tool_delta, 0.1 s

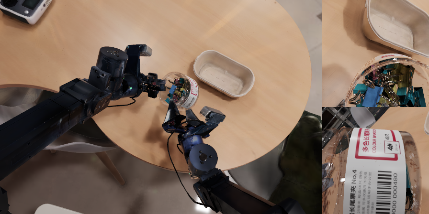R 46 657 257, -24 13 96, 65 76 6, 68. L -12 630 320, 68 61 40, 73 -54 -42, 26. Camera 760, -1 93 37, 100 1 0

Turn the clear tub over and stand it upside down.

R506484500506501501459 L495492476501501505501
